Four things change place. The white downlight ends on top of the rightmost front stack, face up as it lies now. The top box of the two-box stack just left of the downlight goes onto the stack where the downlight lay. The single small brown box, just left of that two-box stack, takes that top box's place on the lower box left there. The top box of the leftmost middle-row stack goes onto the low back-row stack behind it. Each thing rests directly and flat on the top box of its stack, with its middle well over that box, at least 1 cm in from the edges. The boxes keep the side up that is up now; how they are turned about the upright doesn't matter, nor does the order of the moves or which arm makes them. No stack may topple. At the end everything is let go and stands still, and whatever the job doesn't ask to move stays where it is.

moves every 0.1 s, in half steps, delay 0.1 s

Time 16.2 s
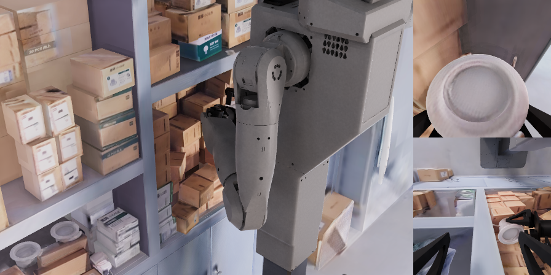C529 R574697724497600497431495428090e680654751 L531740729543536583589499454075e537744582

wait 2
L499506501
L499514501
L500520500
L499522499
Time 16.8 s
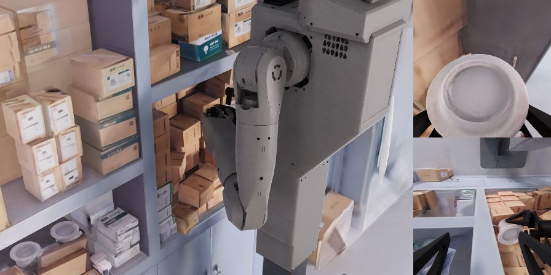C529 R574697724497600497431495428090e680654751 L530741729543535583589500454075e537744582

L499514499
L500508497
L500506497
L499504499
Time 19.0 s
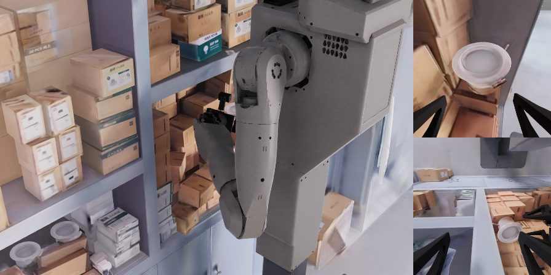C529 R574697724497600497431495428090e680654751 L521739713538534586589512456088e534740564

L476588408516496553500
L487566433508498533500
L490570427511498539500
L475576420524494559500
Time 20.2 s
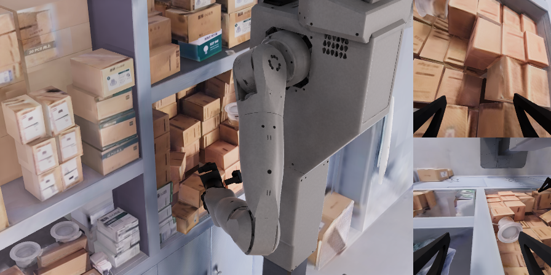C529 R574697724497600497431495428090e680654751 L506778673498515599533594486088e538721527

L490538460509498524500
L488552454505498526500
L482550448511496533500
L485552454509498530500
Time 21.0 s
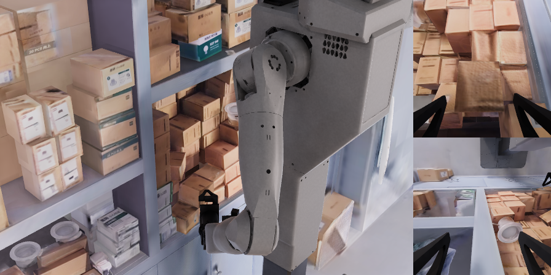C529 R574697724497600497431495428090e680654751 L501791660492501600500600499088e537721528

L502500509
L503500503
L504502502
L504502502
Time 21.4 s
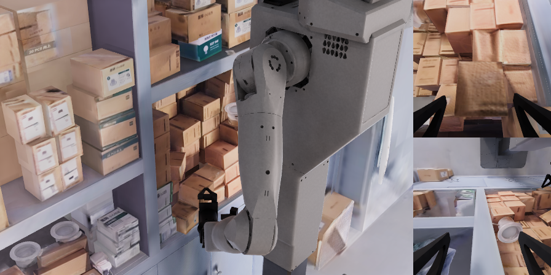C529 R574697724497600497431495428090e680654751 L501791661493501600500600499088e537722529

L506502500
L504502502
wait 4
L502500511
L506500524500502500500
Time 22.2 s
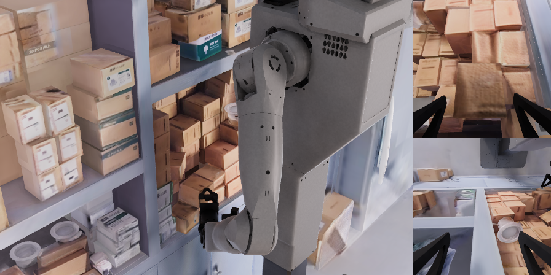C529 R574697724497600497431495428090e680654751 L502791662493501600500600499088e537723530

L505500544500504500500
L502498558
L496498549
L496496534
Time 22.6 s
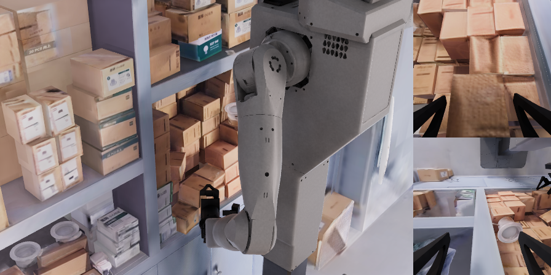C529 R574697724497600497431495428090e680654751 L502791670494500600500600500088e537726533

L498500515
L500504503
L501504499
hold
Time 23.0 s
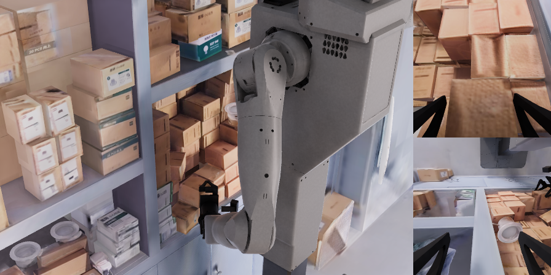C529 R574697724497600497431495428090e680654751 L502791672494500600499600500088e537727536

hold
hold
L500502500500502500478
L500500500500502500478
L500500500500502500490
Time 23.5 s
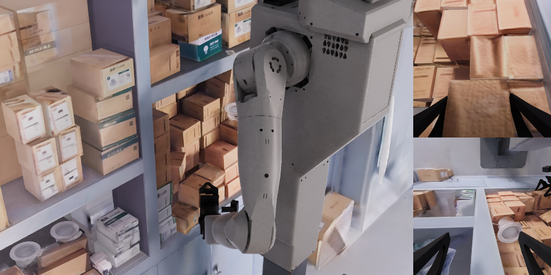C529 R574697724497600497431495428090e680654751 L502792672495501600500600499072e537727536

L500500500500500500495
L500500500500500500495
L500498500500500500495
L510492493500500500505
L519488485
L526466481
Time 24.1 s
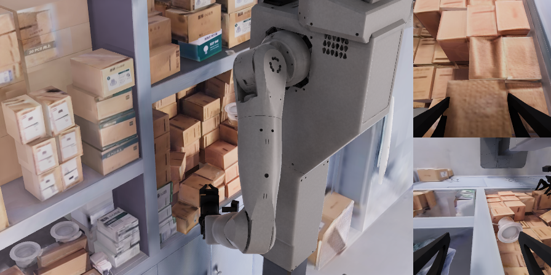C529 R574697724497600497431495428090e680654751 L505790671495501600501600499072e538725533

L525450480501496501500
L510422493504490502500
L494408505503486500500
L495418521503490500500
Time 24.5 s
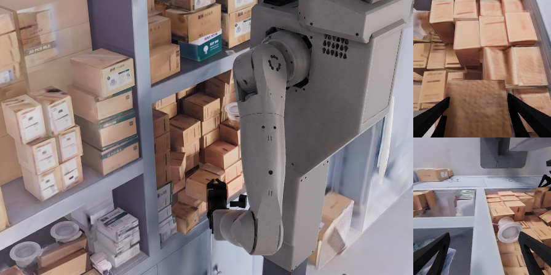C529 R574697724497600497431495428090e680654751 L509778670490502599501600498072e542722529

L501432534504494502500
L516466556501504501500
L529486573504510502500
L533498581504512502500
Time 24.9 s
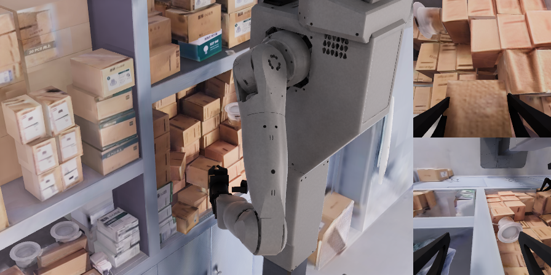C529 R574697724497600497431495428090e680654751 L512773679493502600501600498072e543723530

L524506573504510502500
L515506549
L506506530
L501498516
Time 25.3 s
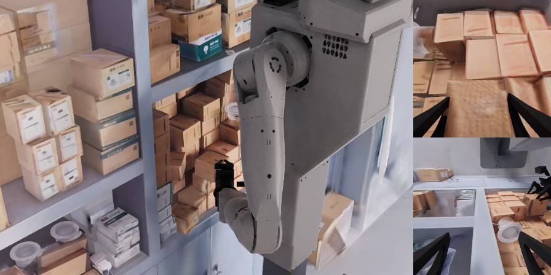C529 R574697724497600497431495428090e680654751 L517776689498502600500600498072e542729538

L500498506
L499494501
L496492501
L496492501
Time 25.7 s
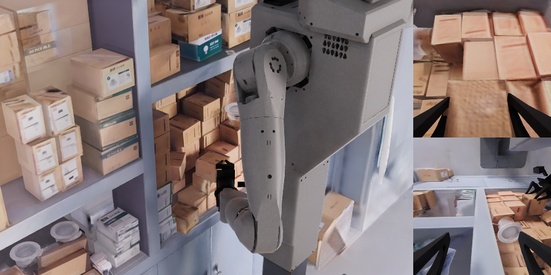C529 R574697724497600497431495428090e680654751 L517776689498502600500600498072e542729539

L496492501
L497494503
L499494501
L499496501
hold
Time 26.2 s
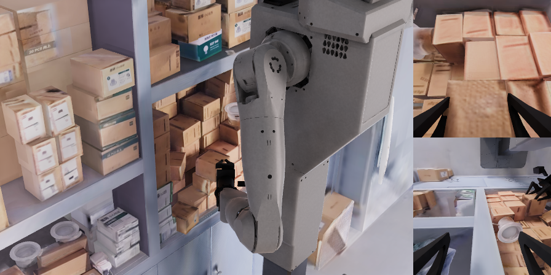C529 R574697724497600497431495428090e680654751 L517775690498501600500600499072e543729539

hold
hold
L500508500
L500516500
L500520500
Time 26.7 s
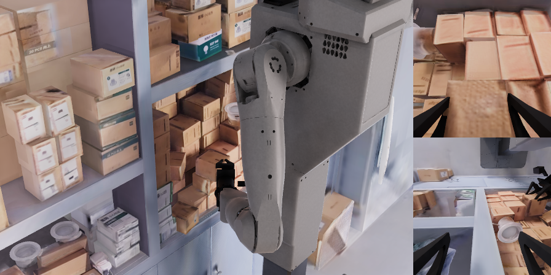C529 R574697724497600497431495428090e680654751 L517777689498501600500600499072e543729540

L499518501
L499510501
L499508501
L500506500
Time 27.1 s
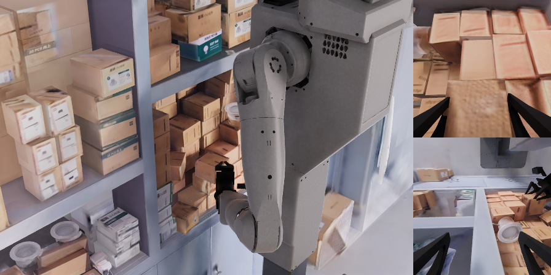C529 R574697724497600497431495428090e680654751 L517778690497500600500600500072e543730541

L500506500
L501504501
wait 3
L500502500499500499518
L500502500499500499518
L501500499500500500511
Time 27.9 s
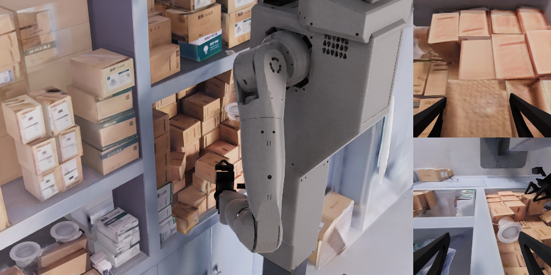C529 R574697724497600497431495428090e680654751 L517778690497500600500600500088e543730540

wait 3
L505500487
L510500475
L515502454
L518504437
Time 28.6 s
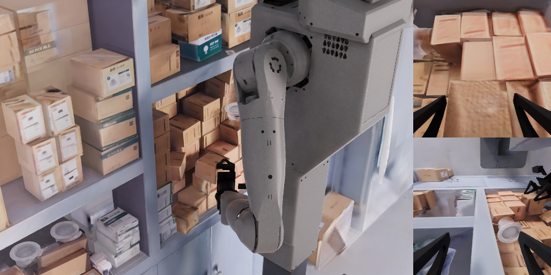C529 R574697724497600497431495428090e680654751 L519777687498499600500600501088e543728538

L497504440497496500500
L471498451497490500500
L431488455499484501500
L404478458500478503500
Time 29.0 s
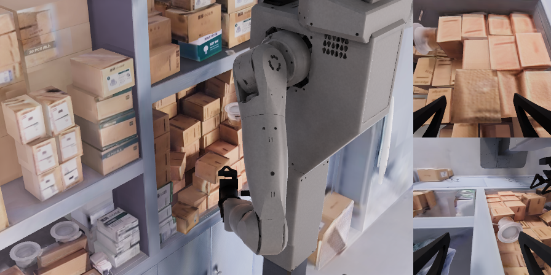C529 R574697724497600497431495428090e680654751 L515777677492501600501600499088e544723531

L386478450500474503500
L386478447500474500500
L403484451500478500500
L417486457499480501500
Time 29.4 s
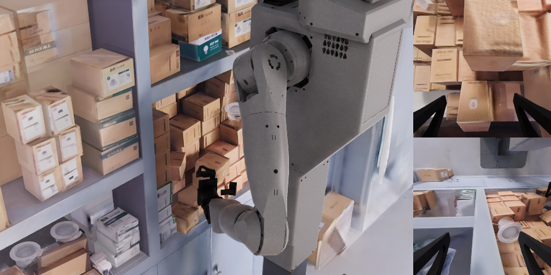C529 R574697724497600497431495428090e680654751 L490772666472500596500600500088e543721527

L436488472499486501500
L448490482500490500500
L466496499500494500500
L477498510
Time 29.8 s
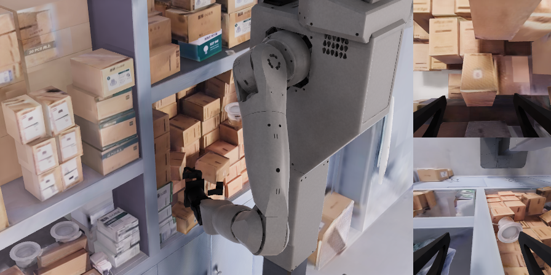C529 R574697724497600497431495428090e680654751 L481771664466500594500600500088e542720526

L487496509
L490498504
L496500498
hold
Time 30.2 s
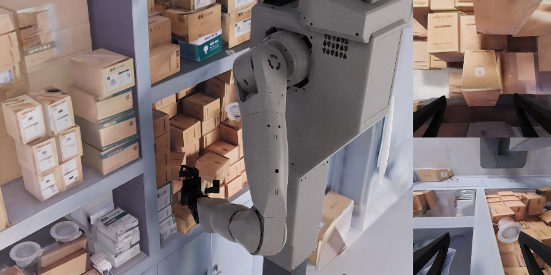C529 R574697724497600497431495428090e680654751 L480770665466500594499600500088e541721527

hold
L491502511
L485502522
L479502539
L474496551
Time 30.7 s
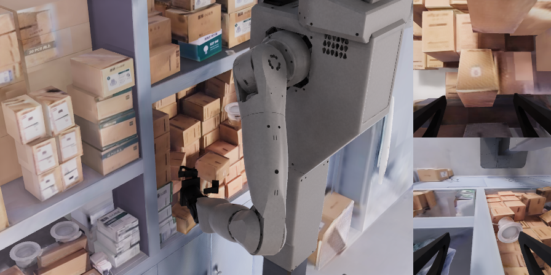C529 R574697724497600497431495428090e680654751 L478771668466501594500600499088e541723530

L481494544
L487496531
L494498514
L501504504
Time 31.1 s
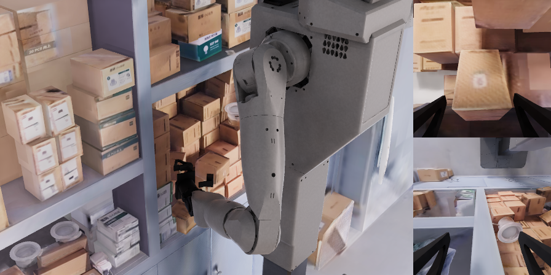C529 R574697724497600497431495428090e680654751 L474770675465500594499600500088e539726535

hold
hold
L503502500500502500469
L503502500500502500469
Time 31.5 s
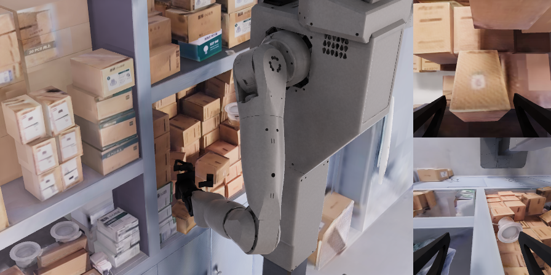C529 R574697724497600497431495428090e680654751 L475770675466500594500600500069e539727535

L500500500500500500483
L500498500500500500495
L500498500500500500495
L499500499500500500495
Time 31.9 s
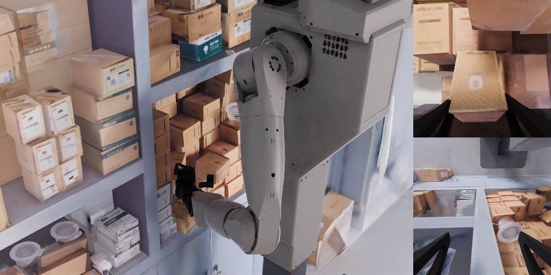C529 R574697724497600497431495428090e680654751 L475771675466500594500600500063e539726534

L500488494500500500505
L500474489
L505438485499494499500
L502408482499488499500
L508378488501482499500
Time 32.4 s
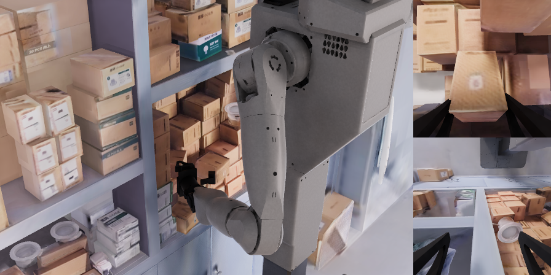C529 R574697724497600497431495428090e680654751 L476762672462503592501600497063e542723531

L514374495500478497500
L507376499502476496500
L504380504503476494500
L482404513503476497500
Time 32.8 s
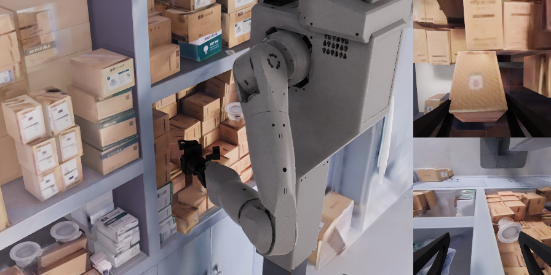C529 R574697724497600497431495428090e680654751 L478740672449508585507600495063e549721529

L464420525504476499500
L437452544504474499500
L452474536504484502500
L442476543507482502500
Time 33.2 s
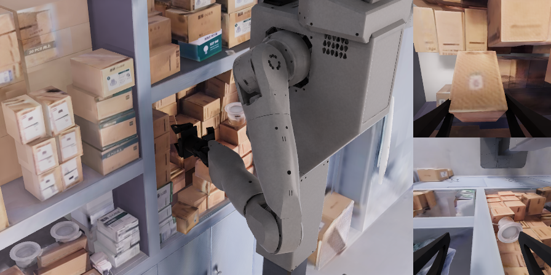C529 R574697724497600497431495428090e680654751 L468730679435507576508600498063e552728540

L458486528504486502500
L443492541504484502500e481540571
L458486531506488503500e482528552
L440488541504484502500
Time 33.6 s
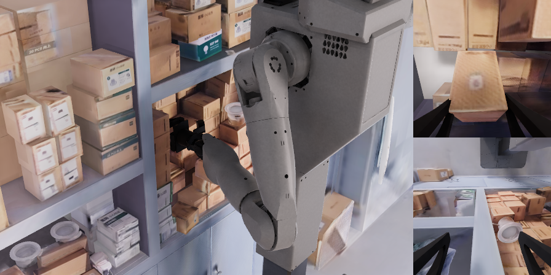C529 R574697724497600497431495428090e680654751 L459731685428507569509600499063e550735552

L456488529504486502500
L457490539504490502500
L461494549504492502500
L470502544501494501500
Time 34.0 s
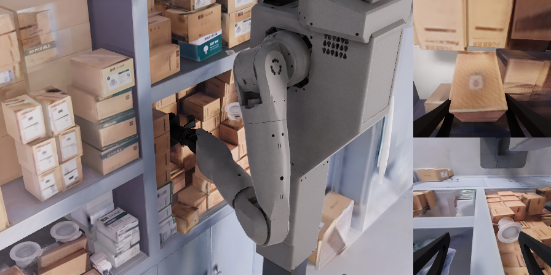C529 R574697724497600497431495428090e680654751 L452732691424507565509600501063e547739561

L480496535
L492488515
L496494504
L497494500
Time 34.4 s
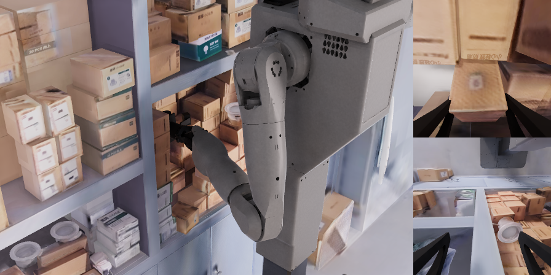C529 R574697724497600497431495428090e680654751 L449732696423506564509600501063e544741567

L500494500
L500494500
L500494500
L500496500
L500496500
L500496500
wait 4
L500508500
L500516500
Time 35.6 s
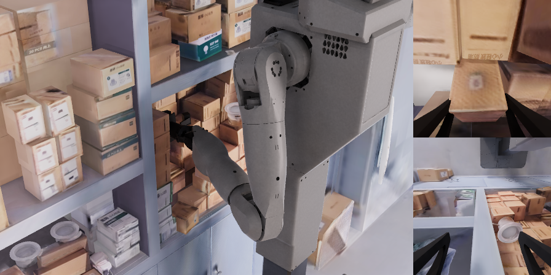C529 R574697724497600497431495428090e680654751 L449731696423505564508600502063e545741567

L500522500
L500522500
L500514500
L500508500
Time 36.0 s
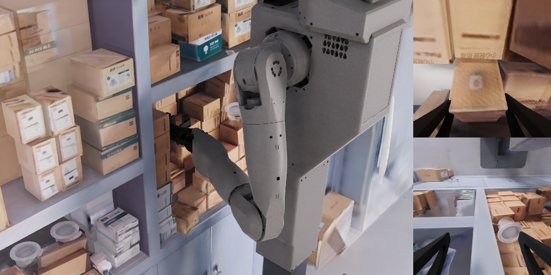C529 R574697724497600497431495428090e680654751 L449733696423504563507600502063e545741567

L500506500
L500506500
L500506500
L500506500
L500504500
hold
L500502500501500499527
L500502500501500499527
